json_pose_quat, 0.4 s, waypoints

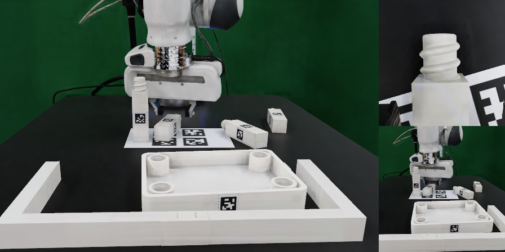R 247 -23 44, -22 8 -97, 34 94 1, 51. Camera 1004 -89 232, -95 13 -28, 13 99 1
{"arm": {"position": [0.247, -0.023, 0.044], "rotation": [0.117, -0.170, -0.978, -0.023], "gripper": 0.051}}

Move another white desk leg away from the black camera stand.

{"arm": {"position": [0.243, -0.025, 0.022], "rotation": [0.123, -0.170, -0.977, -0.021], "gripper": 0.052}}
